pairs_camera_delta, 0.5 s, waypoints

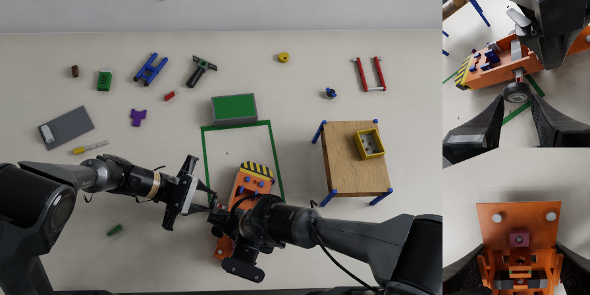R 38 192 811, -16 34 93, -94 -34 -4, 80. L -32 117 832, 79 30 54, -34 94 -2, 35. Camera 850, 0 -41 -91

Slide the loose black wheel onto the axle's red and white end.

R: position x=+0 y=+2 z=+2 rotation rx=-0.3 ry=+0.3 rz=+0.1 grip=-41 | L: position x=+2 y=+4 z=+0 rotation rx=-0.7 ry=+0.0 rz=+0.5 grip=-35
